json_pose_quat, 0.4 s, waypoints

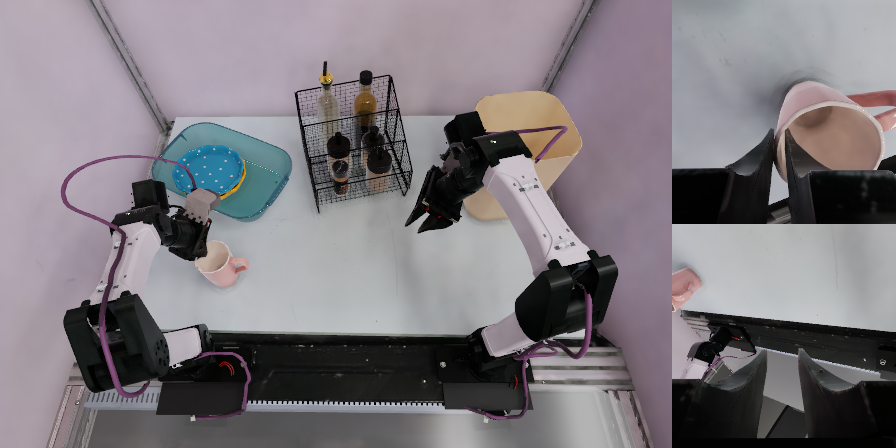R 240 -155 220, 14 44 -89, -31 -83 -46, 26. L 243 330 100, 42 -25 -87, -48 -88 1, 8. Camera -198 -23 943, 52 4 -86, 1 -100 -4
{"right": {"position": [0.240, -0.155, 0.220], "rotation": [0.234, -0.957, 0.170, -0.031], "gripper": 0.026}, "left": {"position": [0.243, 0.330, 0.100], "rotation": [0.069, 0.938, -0.239, 0.242], "gripper": 0.008}}

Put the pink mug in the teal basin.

{"right": {"position": [0.239, -0.155, 0.219], "rotation": [0.227, -0.958, 0.169, -0.034]}, "left": {"position": [0.267, 0.324, 0.196], "rotation": [0.065, 0.936, -0.251, 0.239], "gripper": 0.000}}
